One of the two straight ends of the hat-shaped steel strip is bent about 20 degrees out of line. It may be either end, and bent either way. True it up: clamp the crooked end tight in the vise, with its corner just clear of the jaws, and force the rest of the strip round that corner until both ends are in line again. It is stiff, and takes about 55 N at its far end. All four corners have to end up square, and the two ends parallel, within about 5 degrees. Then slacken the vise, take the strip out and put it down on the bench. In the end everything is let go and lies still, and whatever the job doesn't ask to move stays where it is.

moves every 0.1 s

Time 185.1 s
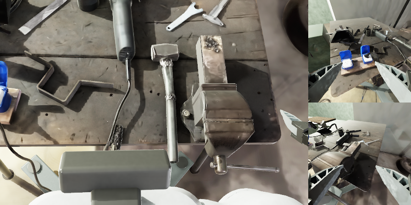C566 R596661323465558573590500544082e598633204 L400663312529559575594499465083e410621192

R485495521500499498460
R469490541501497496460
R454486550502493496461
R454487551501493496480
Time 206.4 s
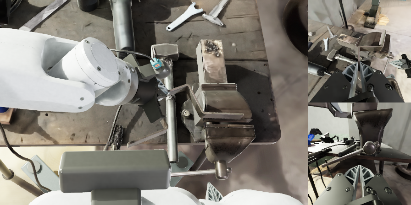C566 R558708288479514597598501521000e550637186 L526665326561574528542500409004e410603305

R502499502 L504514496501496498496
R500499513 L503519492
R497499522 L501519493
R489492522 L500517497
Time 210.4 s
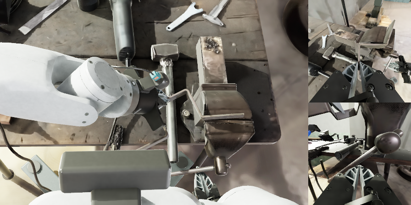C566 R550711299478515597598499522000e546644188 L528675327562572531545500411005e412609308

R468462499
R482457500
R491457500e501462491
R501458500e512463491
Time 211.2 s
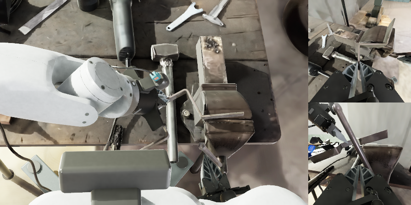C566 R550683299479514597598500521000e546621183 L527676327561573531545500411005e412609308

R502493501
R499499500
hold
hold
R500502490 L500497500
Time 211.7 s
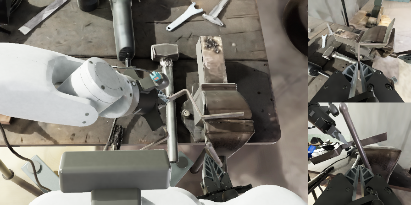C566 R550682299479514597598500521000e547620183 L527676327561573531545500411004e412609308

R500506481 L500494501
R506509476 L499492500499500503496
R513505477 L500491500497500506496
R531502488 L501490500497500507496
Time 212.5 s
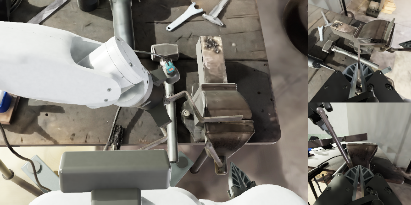C566 R565684296478515596598501522000e559619184 L526672324548585522545498411004e419600310

R487498518 L501489503498500507496
R479502509 L501490502498500508496
R476508502 L501490502497500508496
R474519499 L502492504499499504496e512480497
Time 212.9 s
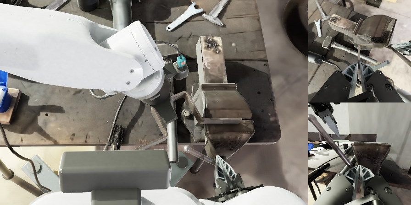C566 R558686300478515596597499523000e555624183 L525670324537592517545499410004e426594311

R473528499 L502494505e505485495
R485537499 L499498503
R497540500 L500498502
R512539500 L501498501
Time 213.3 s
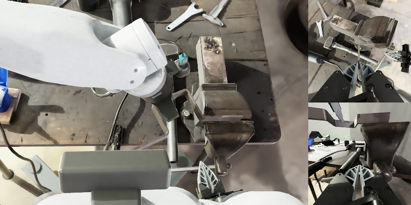C566 R552700299478514597598500522000e551635185 L526669324536592518545499411004e427590310

R523536500 L501498501
R534522502 Le502489495
R540512502 Le502488495
R541495502 L499500502
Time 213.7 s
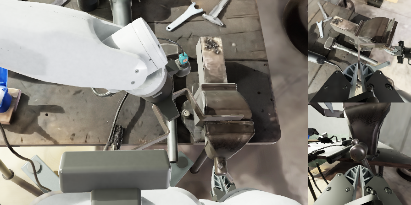C566 R562708299478514596597501523000e559642188 L526668325536592518546500411004e428588309

R539482503
R527468502e511480496
R516459502e503474494
R500457501 Le502490495
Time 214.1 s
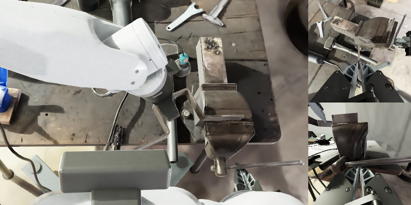C566 R574699299478516596597501522000e564635187 L526669325536591518545500411004e428587309

R487457501 Le502489495
R472466500 L498500502
R463477499 L500500500
R460494498
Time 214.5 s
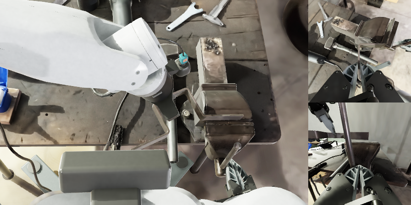C566 R564686299478515596597499522000e557625184 L526669325536591518545500411004e429585308

R461507498
R468522498
R478531499 Le502491496
R493539499 Le502491495
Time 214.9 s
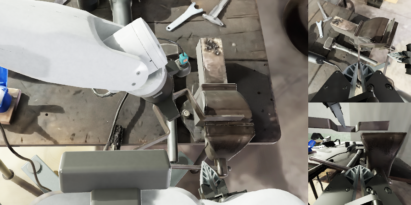C566 R551693298478514596597499523000e548629184 L526669324537591518546499411004e429584308

R505541500
R520536501
R530529501
R537514502
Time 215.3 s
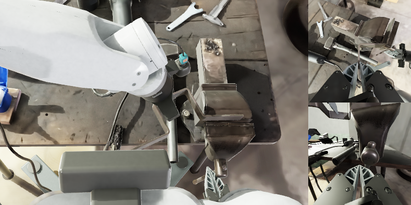C566 R558707298478514597598501522000e553641187 L526669325536591518546500411004e429583307

R541503502
R541487503e520495501
R535474503e515486498 Le502493496
R520462502 Le502493496
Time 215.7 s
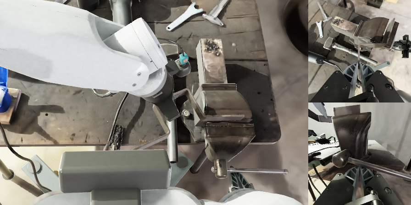C566 R572704298478515596598501522000e561639187 L526669324537591518546499411004e430582307

R507456502
R490458500
R478460500
R466475499
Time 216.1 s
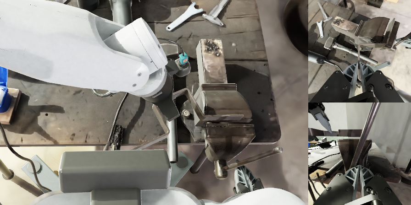C566 R568687298478515596598500522000e557627184 L526669325536591518546500411004e430581306

R459487498
R460503498
R463515498
R476525499 Le501494497
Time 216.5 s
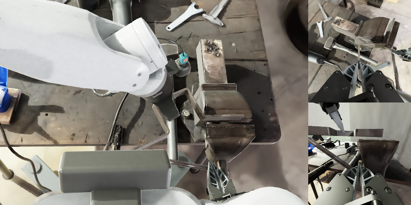C566 R553690297477515596597499523000e547626184 L526669325536591518546499411004e430581306

R486529499 Le501494496
R495526500
R500522500
R501510486
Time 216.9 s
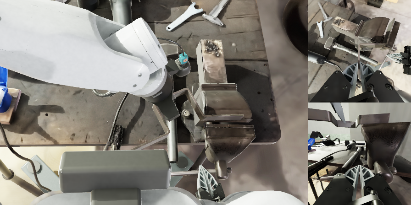C566 R551698296478513597598500522000e545633185 L526669325536591518546500411004e431580306

R500501471
R505512473
R510526483
R520527495
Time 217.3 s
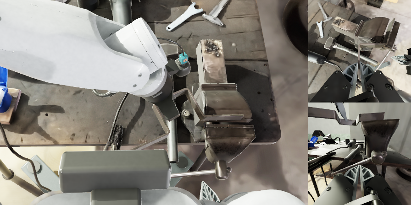C566 R554704288479514597598500521000e547632185 L526669325536591518546500411004e431580306

R528524503
R518513504
R505505502e501507502
Re496502501
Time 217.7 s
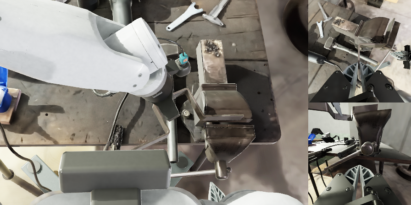C566 R560708289478514596597500523000e552637186 L526669325536591518546500411004e431580305

R502501500
hold
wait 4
R500502506 L500501500500501499496
R499503512500501500500 L501503500501502498496
